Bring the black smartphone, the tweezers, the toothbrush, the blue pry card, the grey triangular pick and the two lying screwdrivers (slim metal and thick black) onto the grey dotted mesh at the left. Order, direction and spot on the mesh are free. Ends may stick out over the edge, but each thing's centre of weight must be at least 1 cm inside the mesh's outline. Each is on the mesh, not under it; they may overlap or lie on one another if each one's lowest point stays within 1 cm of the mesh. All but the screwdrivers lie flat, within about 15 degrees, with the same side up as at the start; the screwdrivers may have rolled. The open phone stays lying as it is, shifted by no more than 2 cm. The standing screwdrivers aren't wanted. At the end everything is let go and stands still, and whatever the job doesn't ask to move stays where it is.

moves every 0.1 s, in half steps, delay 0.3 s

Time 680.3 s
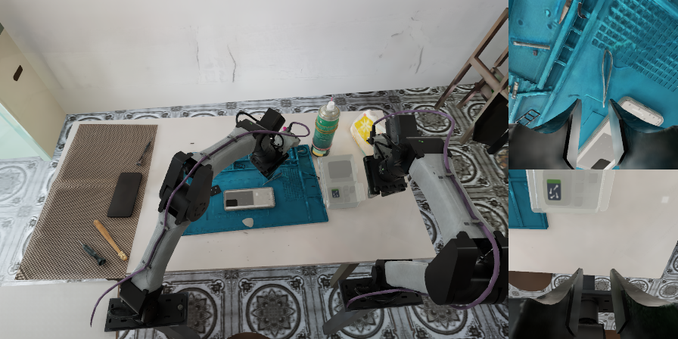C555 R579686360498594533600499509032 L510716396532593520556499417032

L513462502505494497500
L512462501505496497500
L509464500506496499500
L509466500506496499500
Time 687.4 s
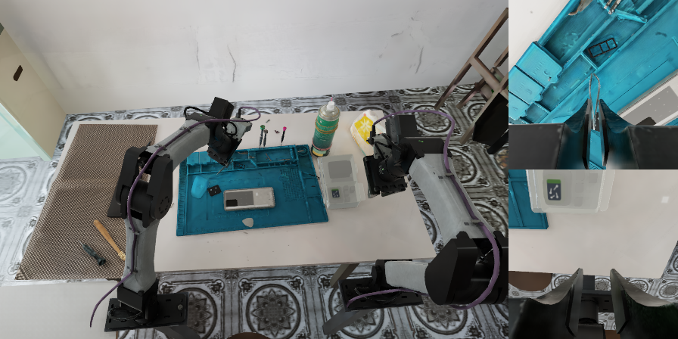C555 R579686360498594533600499509032 L468708404524591533580501440009

L334434554520458499492
L334448553515458499492
L334458554512458501492
L333460560512460501492
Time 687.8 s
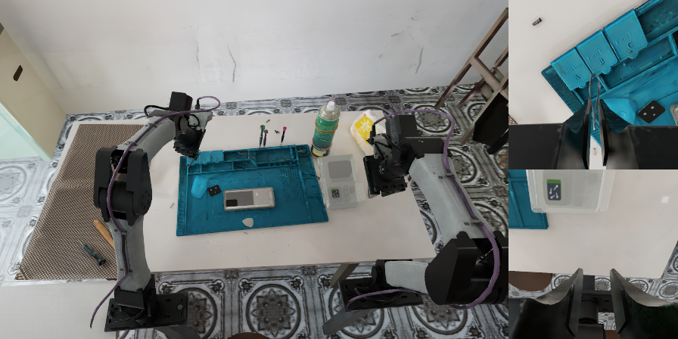C555 R579686360498594533600499509032 L441706411516590540592502460009

L332476554505460502492
L337502537498460501492
L342514526496462500492
L365524518496466500492
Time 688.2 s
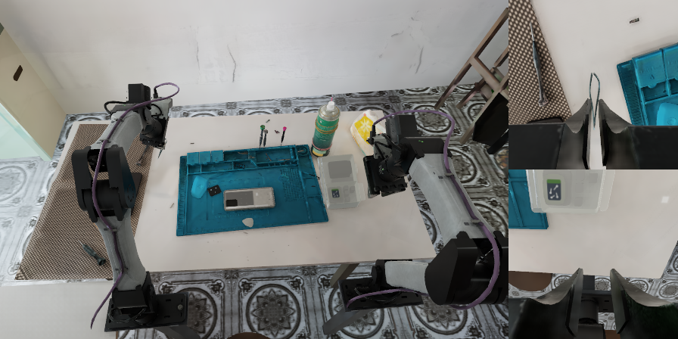C555 R579686360498594533600499509032 L413702421506587549598504481009

L384528515495470498492
L419536508492476497492
L444542504489480497492
L470542495488486495492
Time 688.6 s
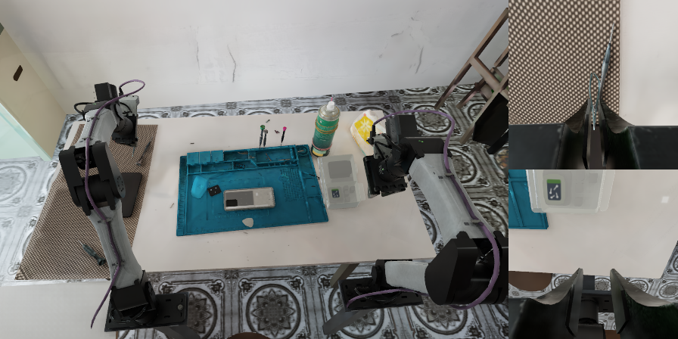C555 R579686360498594533600499509032 L390708425498588548600503497009

L485538492489488497492
L488528490489490497492
L489522492492490497492
L487512493495490498492
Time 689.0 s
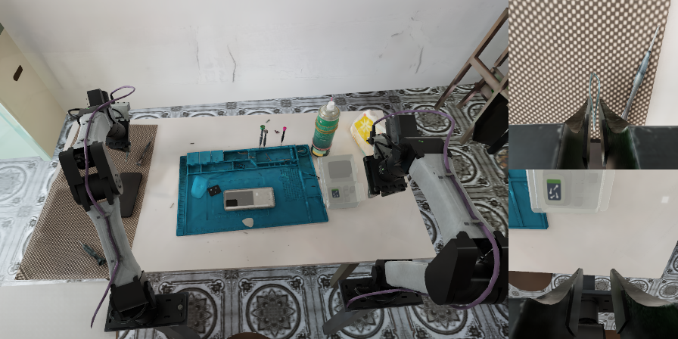C555 R579686360498594533600499509032 L385717425498591542600501502009

L488500495497492499492
L488496495497492499492
L488496495497492499492
L487496496497490499492
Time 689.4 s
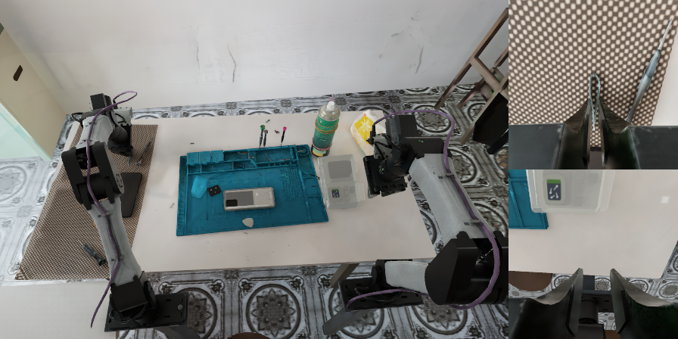C555 R579686360498594533600499509032 L385720425499592540600500502009

L487496496497490499492
L488496495497492499492
L489496497498494501492
L492496497
L496498500
hold
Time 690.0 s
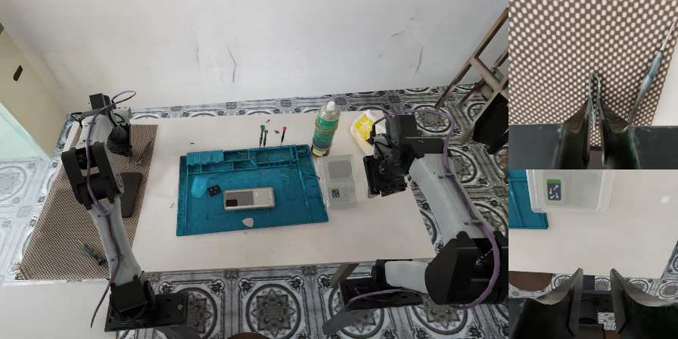C555 R579686360498594533600499509032 L384720424499592539600499505009

hold
hold
hold
L501482502503500501540
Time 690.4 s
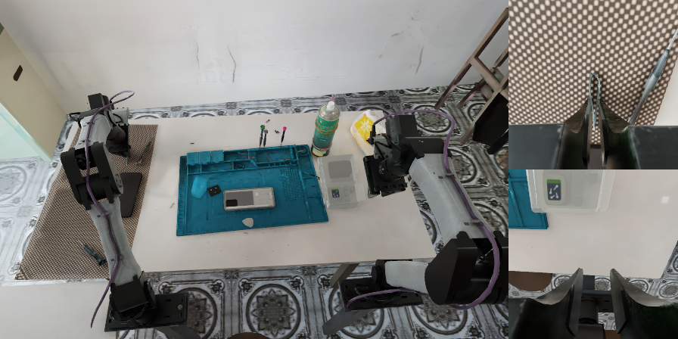C555 R579686360498594533600499509032 L383720424498592539600500506009

L501464502505500502540
L501430502511500503532
L501398502513500504500
L508378498516502505500
L516362496519502506500
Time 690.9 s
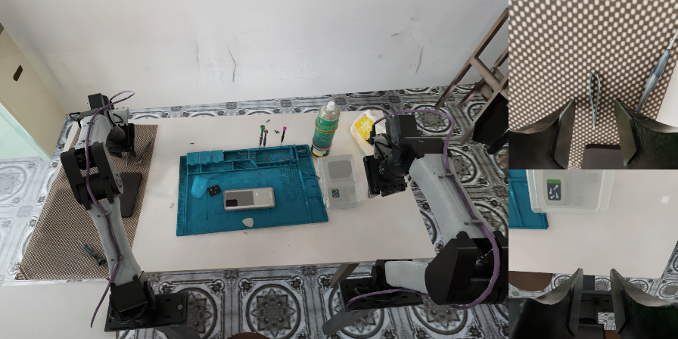C555 R579686360498594533600499509032 L383720424498592538600500506048

L544370481516504505500
L575396461511506503500
L615436431503508501500
L645460423499512498500
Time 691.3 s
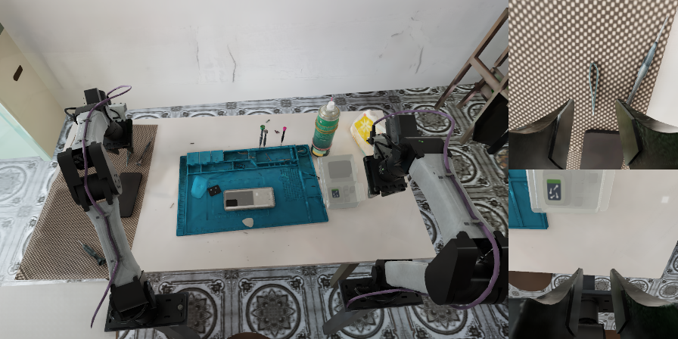C555 R579686360498594533600499509032 L384709423496590542600501507049

L656470423504512498500
L653468430509510500500
L646468429512506501500
L645470432512506501500
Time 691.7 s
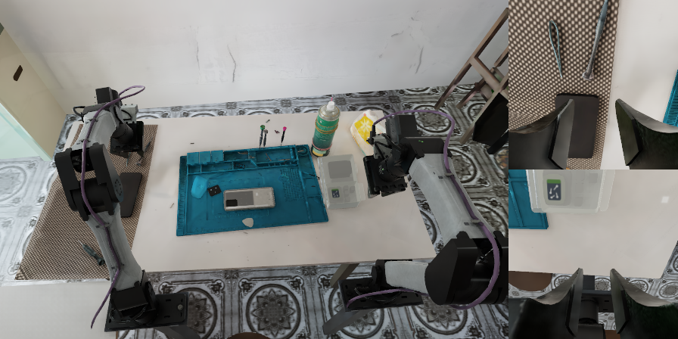C555 R579686360498594533600499509032 L404706409500594535600500500049

L644474430511504499500
L644478425508504498500
L641482420505502497500
L640486418503502496500
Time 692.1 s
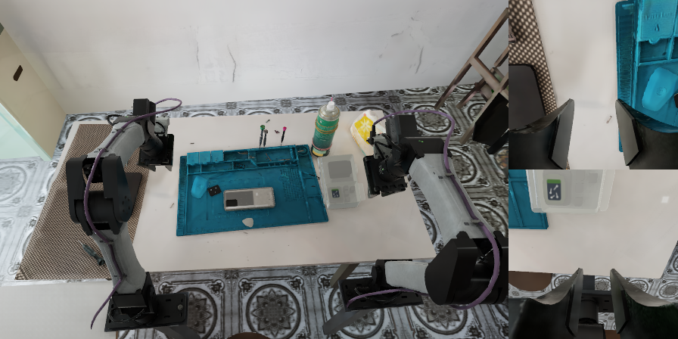C555 R579686360498594533600499509032 L429705395502594533600500493049

L640490414500502496500
L640492409495502496500
L636494402494500497500
L632494398492500497500
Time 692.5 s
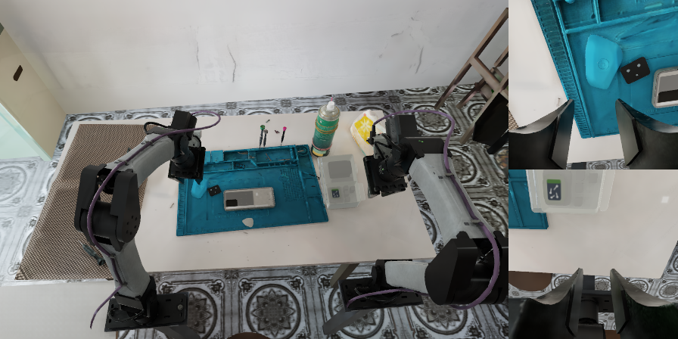C555 R579686360498594533600499509032 L453706383505595530599499487049

L615506404490498498500
L602516414488498499500
L580526436491496500500
L565532448491496500500
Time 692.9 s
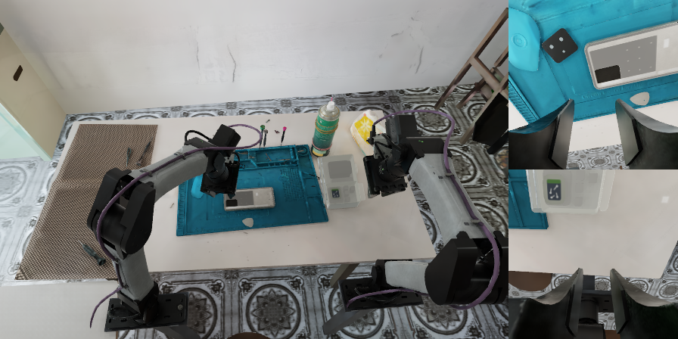C555 R579686360498594533600499509032 L477706369508596526598497481049

L544526464496496500500
L535516477
L523504488
L513498495
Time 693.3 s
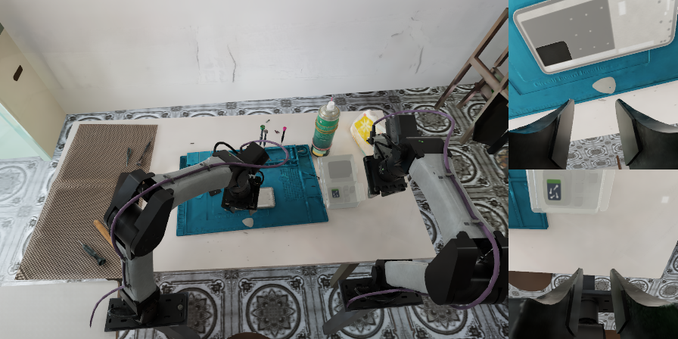C555 R579686360498594533600499509032 L488712359507598520598496481049

L511496499
L509496500
L509496500
L509496500
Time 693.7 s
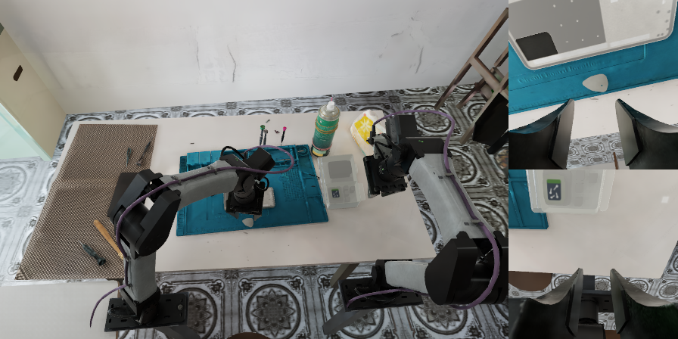C555 R579686360498594533600499509032 L490713358507598519599496483049

L509496500
L507496501
L503496501
hold
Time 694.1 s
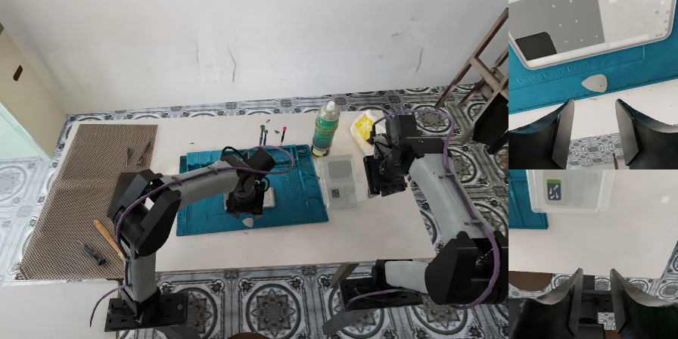C555 R579686360498594533600499509032 L491713357507598520598497483049

hold
hold
hold
L496510505496498502500
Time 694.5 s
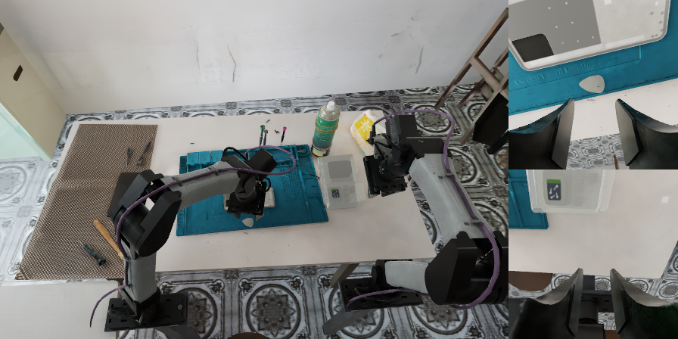C555 R579686360498594533600499509032 L491713358507598521598496483049

L493522508495494503500
L493534508492492506500
L495544507490492507500
L497542506490494507500
L498534505494496505500
L499524507495496503500
L499522507495496503500
L499520507495498503500
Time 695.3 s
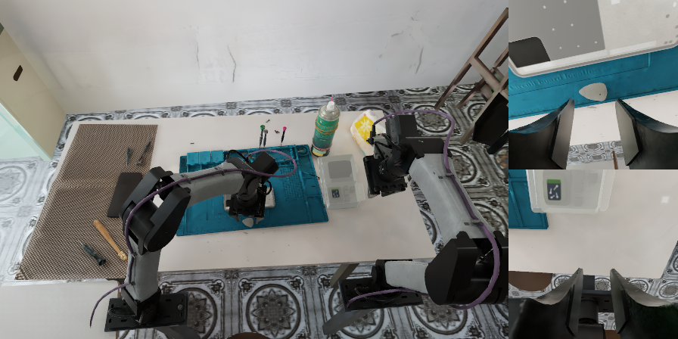C555 R579686360498594533600499509032 L491719357503599517599499484049

L498520505495498503500
L496518505
L496514505
L496512505
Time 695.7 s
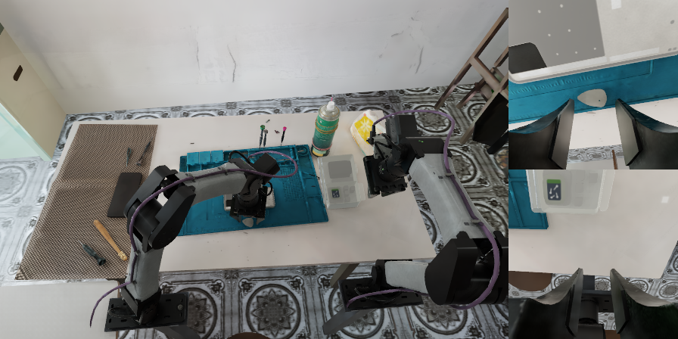C555 R579686360498594533600499509032 L491720358503599516599500485049

L496512505
L496512505
L496512505
L495510503
L496506500
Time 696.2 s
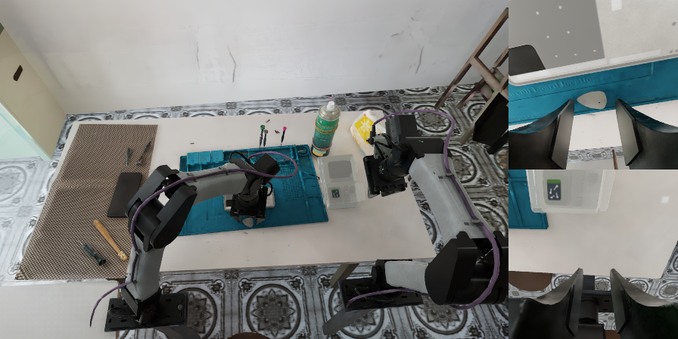C555 R579686360498594533600499509032 L492721358502599516599500485049

L495506498
L496506497
L496506497
L498506496
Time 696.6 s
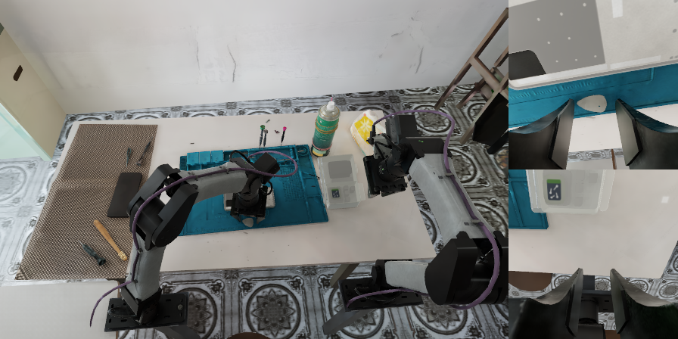C555 R579686360498594533600499509032 L492721359502599516599500485049

L496504497498500501460
L496504497498500501460
L497504495498500501466
L497504495498500501467
L497504495498500501467
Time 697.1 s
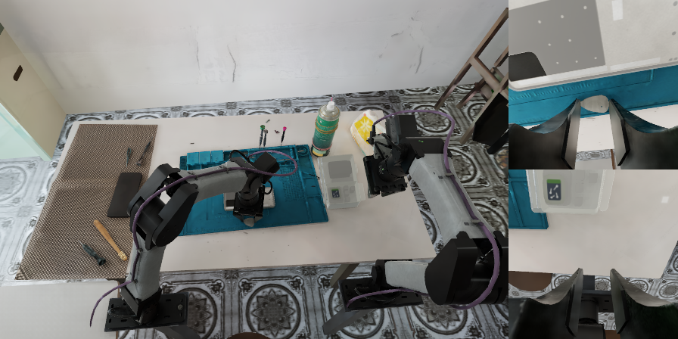C555 R579686360498594533600499509032 L492721359503599516599499486034

L497504495
L497504495
L497504495
L497504495
L498504496
L498502496
L498486496
L498470496
L495444496
L494418497
L471408497
L447406498504498498490
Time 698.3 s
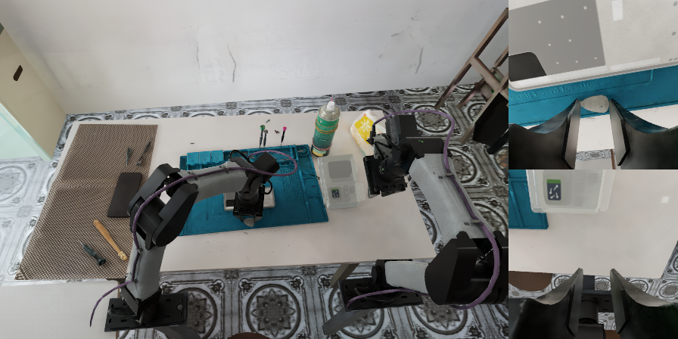C555 R579686360498594533600499509032 L491721359502599515599500486034

L402414494505496497490
L368422489507496496490
L342444483505498497490
L340458486508500498490
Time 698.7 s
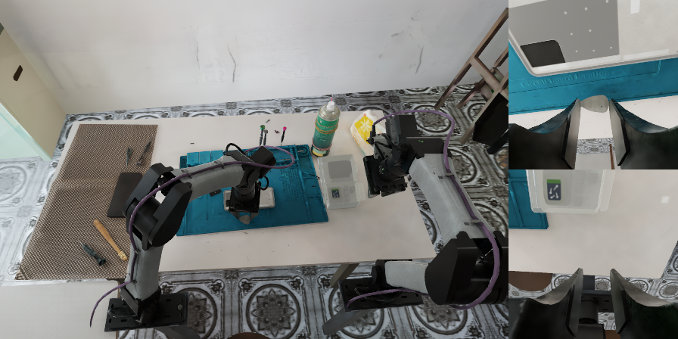C555 R579686360498594533600499509032 L485714360500599514599501490034

L342466490512502496490
L348468498518506495490
L353464504522508495490
L358462508525510496490
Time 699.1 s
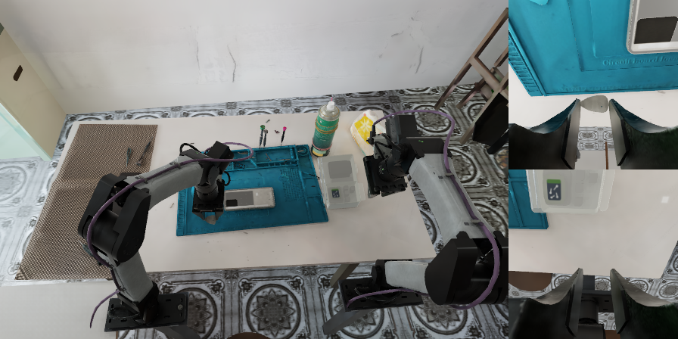C555 R579686360498594533600499509032 L455712356496599511600505499034

L367462513529512499490
L371464517531514500490
L376470522532516501490
L378474525534516505490
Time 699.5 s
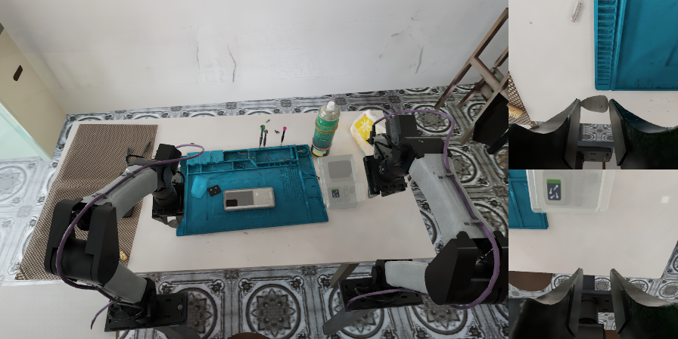C555 R579686360498594533600499509032 L429710354495599515600504507034

L390490528532516506490
L402504528529518508490
L428516531520518503490
L444528531506516499490
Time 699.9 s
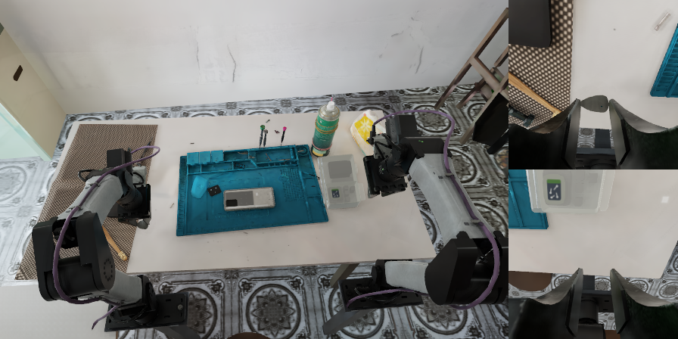C555 R579686360498594533600499509032 L408711353495597522599503511034

L469530527501516497490
L482518530501514497490
L489496535507512501490
L488488533507510501490
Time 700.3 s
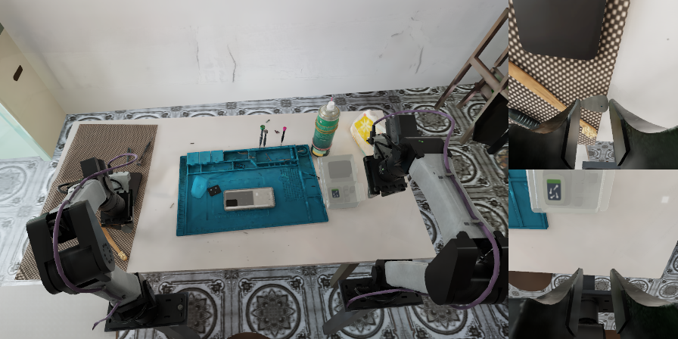C555 R579686360498594533600499509032 L398719352498598519600501508034

L490486528507508501490
L491490525505508502490
L490494521504506503490
L490500516501506502490
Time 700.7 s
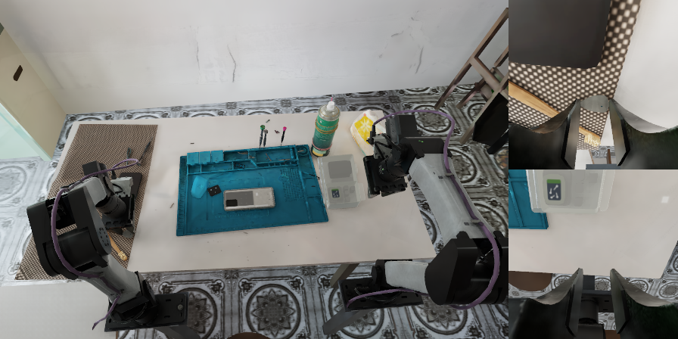C555 R579686360498594533600499509032 L398722351500599515600499506034

L490500516504506503490
L490500516505506502490
L490500516506506503490
L491500518506506503490
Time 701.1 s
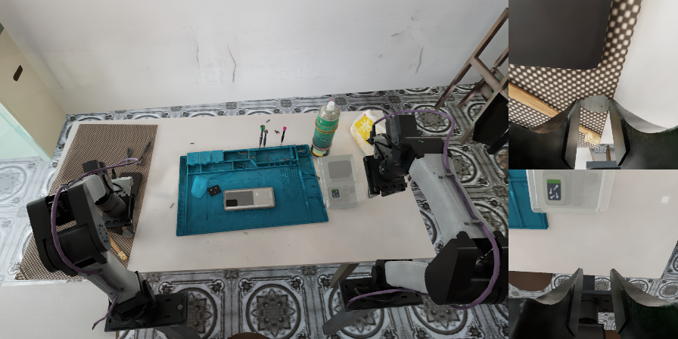C555 R579686360498594533600499509032 L398722351501599512600498506034

L491500518506506503490
L491500518506506503490
L490500516506506503490
L490498516506506503490
L491482518506506503537
L490466516506506503537
L493440522506508503532
L485420523508506512500
L518408543509512509500
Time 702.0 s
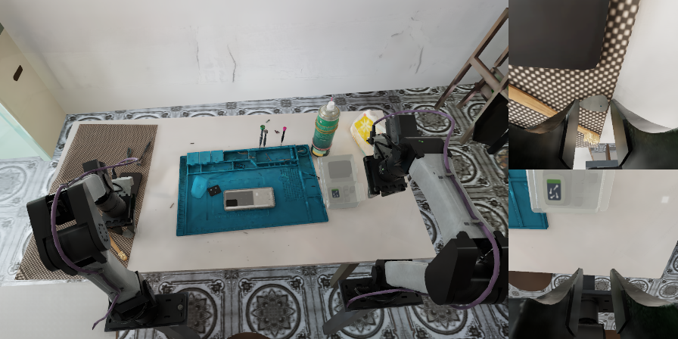C555 R579686360498594533600499509032 L400721352505599513600494506067

L552410552508518507500
L594418573508524507500
L619428587510524506500
L632444594509522504500
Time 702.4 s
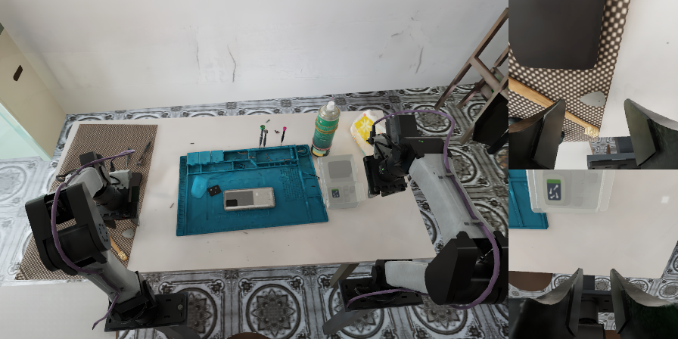C555 R579686360498594533600499509032 L401715357503599514600496501070

L633460596506518503500
L631472592506516503500
L629472593508516503500
L617482586510514502500
